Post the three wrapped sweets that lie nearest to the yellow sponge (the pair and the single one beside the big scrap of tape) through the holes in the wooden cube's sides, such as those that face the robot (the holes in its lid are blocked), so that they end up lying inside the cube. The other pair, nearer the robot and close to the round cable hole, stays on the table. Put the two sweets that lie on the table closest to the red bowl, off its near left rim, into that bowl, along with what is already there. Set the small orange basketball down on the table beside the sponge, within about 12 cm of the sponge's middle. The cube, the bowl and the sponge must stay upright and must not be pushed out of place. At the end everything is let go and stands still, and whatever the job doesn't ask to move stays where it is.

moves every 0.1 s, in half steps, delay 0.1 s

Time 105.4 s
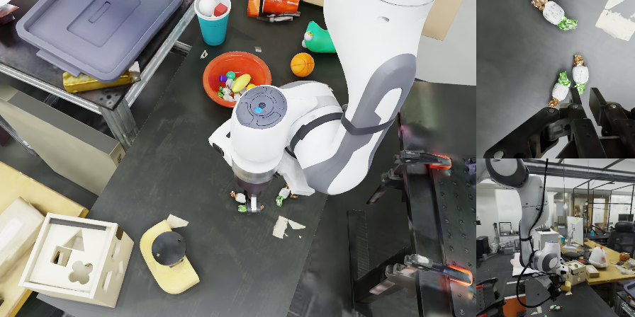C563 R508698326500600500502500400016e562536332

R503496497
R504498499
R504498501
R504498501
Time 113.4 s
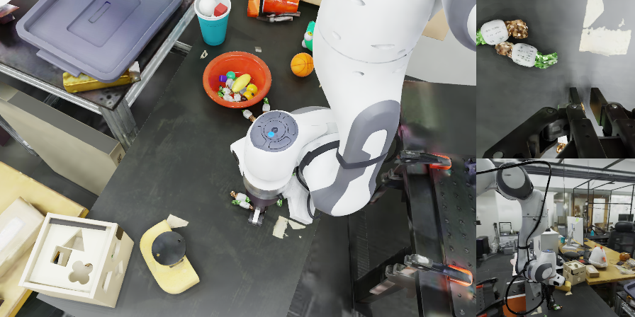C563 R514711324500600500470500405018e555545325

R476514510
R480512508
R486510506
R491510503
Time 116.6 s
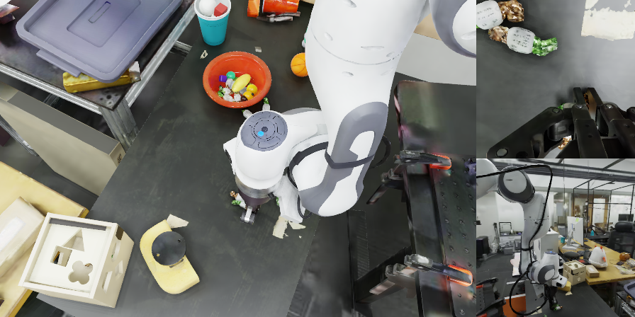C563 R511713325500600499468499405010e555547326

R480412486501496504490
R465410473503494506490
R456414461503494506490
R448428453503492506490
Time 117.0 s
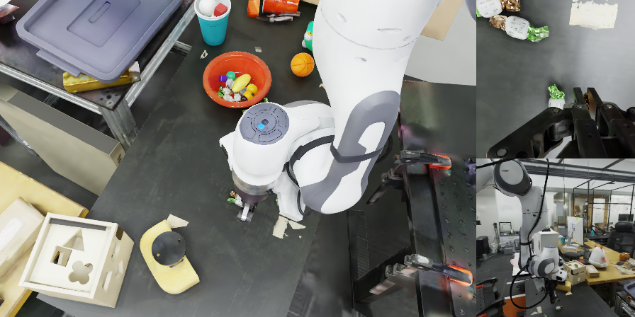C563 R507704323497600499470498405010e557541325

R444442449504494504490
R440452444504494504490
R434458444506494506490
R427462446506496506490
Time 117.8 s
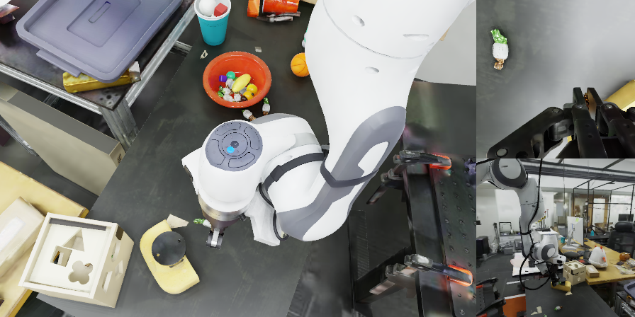C563 R490691307491600500479498402009e558534316

R420464447504500507490
R417466447504500507490
R416468448504500507490
R410478454504500507490
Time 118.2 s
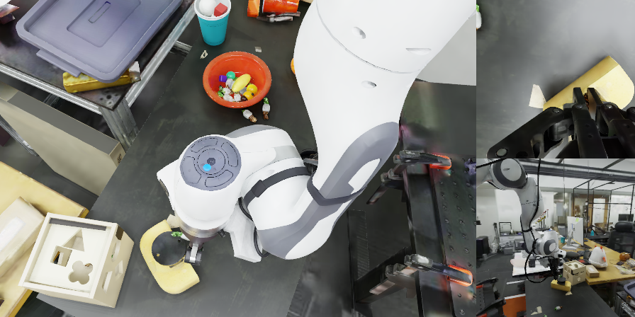C563 R480686299487599500483498402009e557534312

R408490458504500507490
R427502471503502506490
R429520480
R435530488501502504491
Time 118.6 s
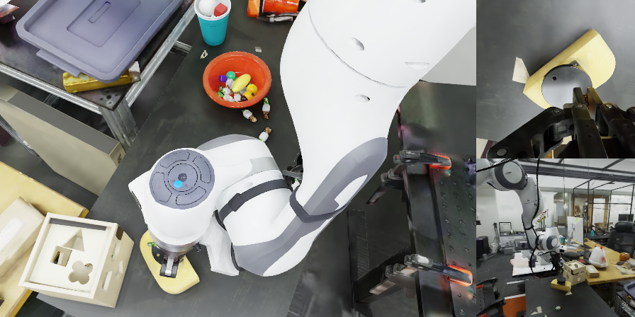C563 R471682294484599502485499401009e556535309

R435534491
R441532491
R446528491501500504491
R452526491
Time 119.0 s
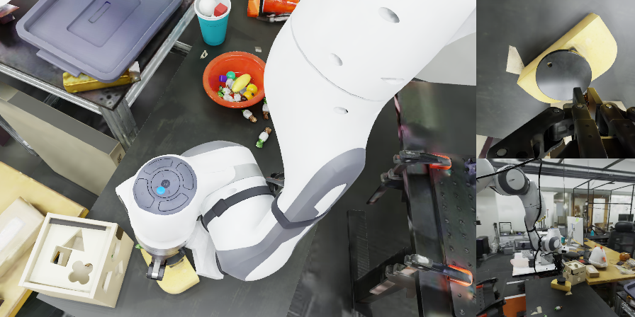C563 R465685294483599502484499401009e554540309

R456524493
R459522495
R462520495
R462520495501498501491
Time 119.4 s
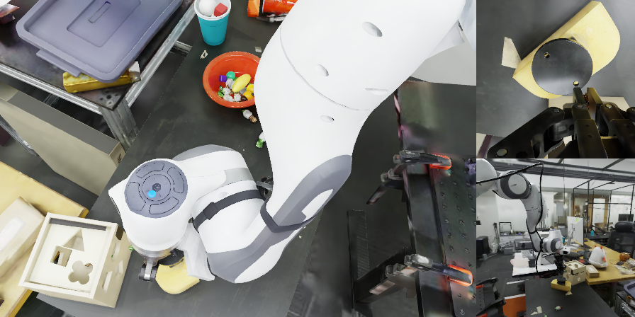C563 R461687294482598502484499401009e552544309

R466518494
R470516493
R476514493
R479512493
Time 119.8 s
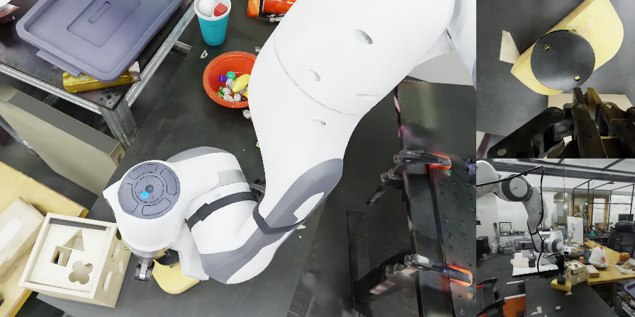C563 R459689294482598502485499401009e552546309

R482510493
R483508494
R486508494
R490506496
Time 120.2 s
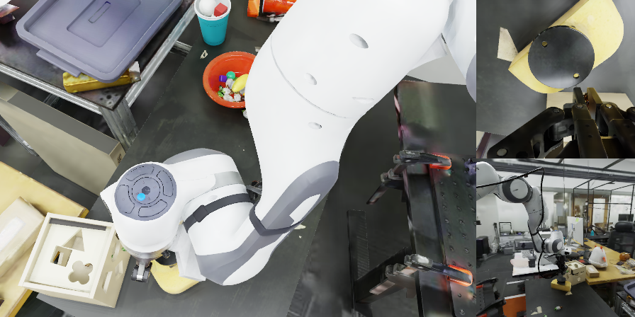C563 R458689294482598502485499401009e551547308

R494504497
hold
hold
R501498504
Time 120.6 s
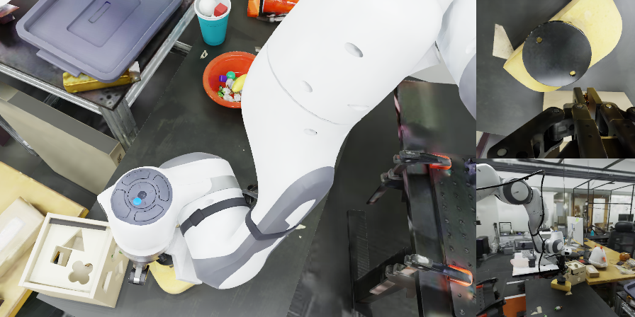C563 R457690293482598502485499401009e551549308

R503498503
R503498503
R503498503
R503498503
R503498503
R503498503
R503498503
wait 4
R492506500500500497491
R482516501499500493491
R465516504499500496491
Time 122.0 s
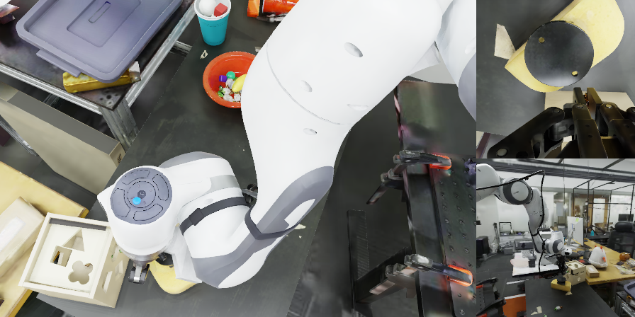C563 R457691293483598502485500401009e551549308

R449516502499500501491
R453516498
R456518498499500510491
R459516498498500513491
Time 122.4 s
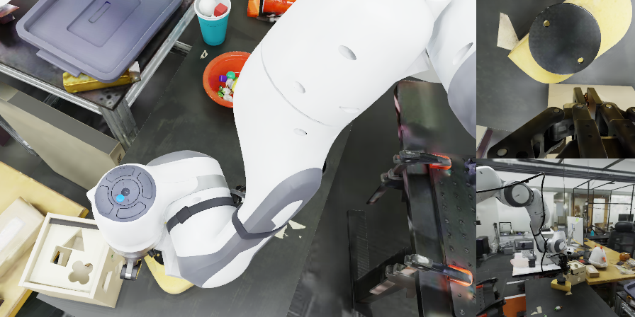C563 R453691295483599503485501401009e550552308

R459512498498500516491
R462512498500500514491
R463510500501500516491
R463510500501500516491
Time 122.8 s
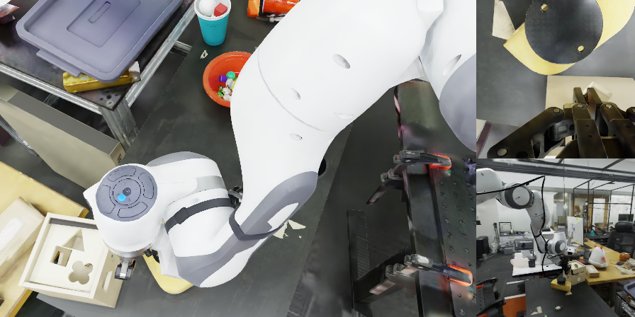C563 R450691295479598503486500401009e549554307

R463510500501500516491
R463508500501502518491
R466508503501502516491
R473506501501504513491
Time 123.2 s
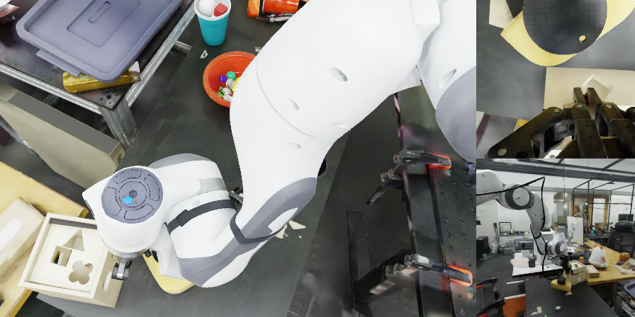C563 R447691295474597503487500401009e549555306

R477506500500504508491
R479506498500504508491
R480506500499502507491
R482506498499502507491
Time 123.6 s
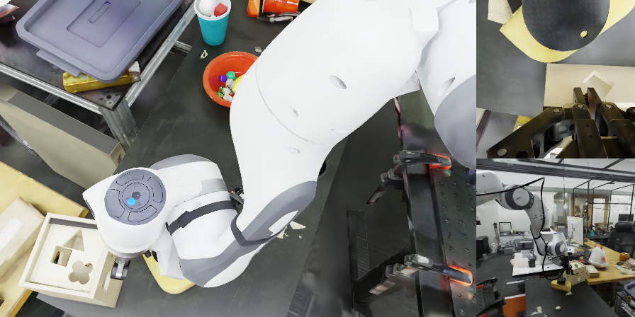C563 R446691295472596504487500401009e549555305

R483506500500502506491
R489506500
R494506500
R500504500
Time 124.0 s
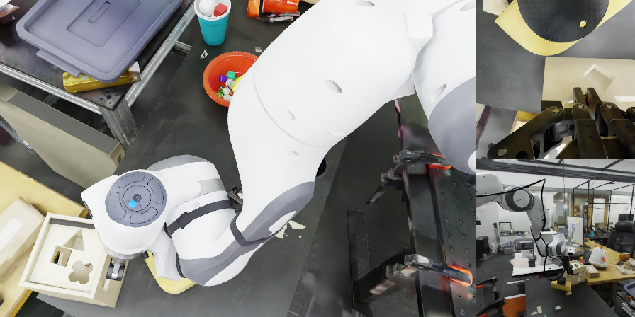C563 R444692295470595504486500401009e548557305

hold
hold
hold
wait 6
R503498500500500500514
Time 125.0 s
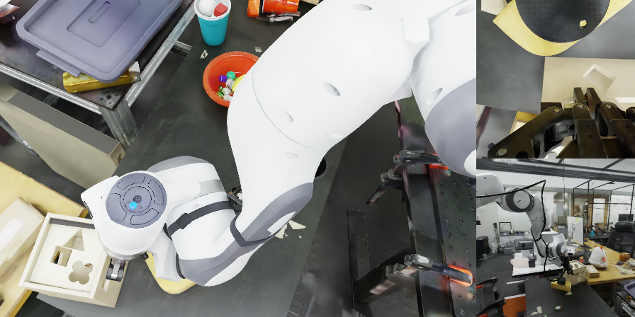C563 R443692295470595504486500401008e548558305

R503498500500500500508
R503498500500500500507
hold
hold
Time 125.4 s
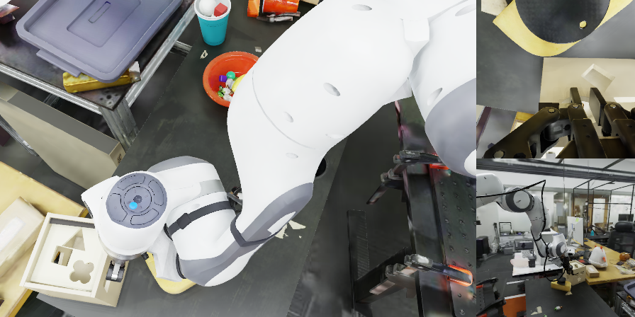C563 R444693295470595504486500401016e548558305

hold
hold
hold
hold
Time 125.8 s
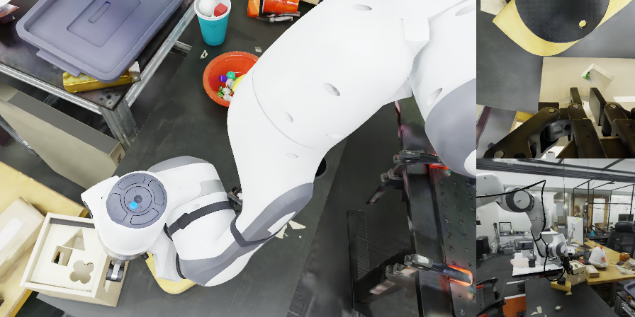C563 R443692295469595504486500401016e548557305

hold
R518482499500502497500
R535466496499502496500
R557452498499504493500
R574442501499506490500
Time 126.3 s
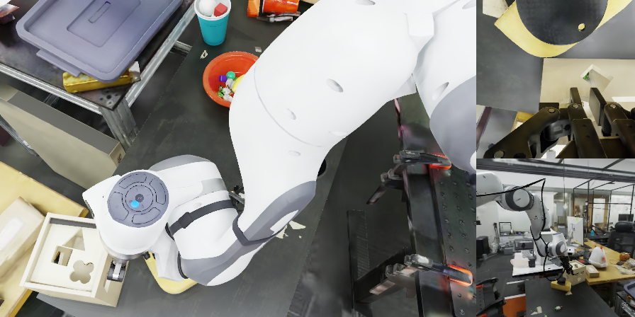C563 R445691295470595504485500401016e549555306

R589448513497508489500
R599458526497508486500
R600478542497508486500
R599494552497508486500
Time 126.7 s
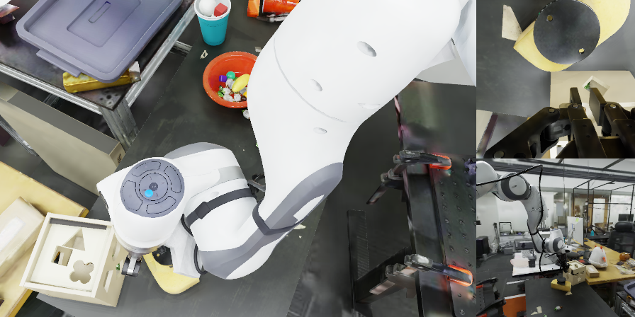C563 R455685297475597505482500402016e552545307

R593508554496508487500
R587514554494508489500
R582516554494506489500
R577516553494504489500
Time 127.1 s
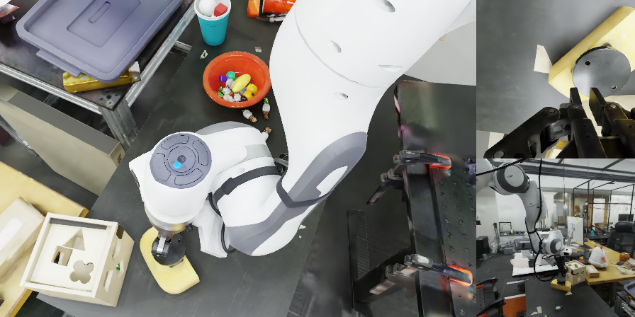C563 R468686306481598505477500403016e555539311

R573516551494504489500
R572516550494502489500
R570516549493502490500
R569516547493502490500
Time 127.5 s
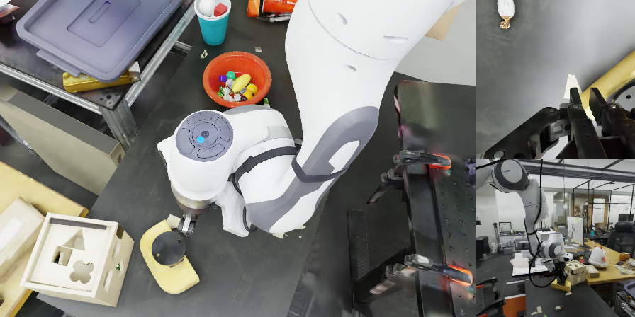C563 R480690316488599505473501404016e557537317

R568518546493502490500
R563518544493502490500
R542512526493502493500
R535510521493502493500
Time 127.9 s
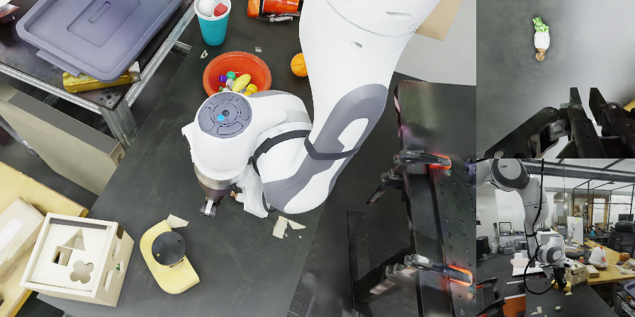C563 R491694325493600504469502405016e558536322

R530510516492500494500
R528510514492500494500
R524510513493500496500
R518510510494500494500
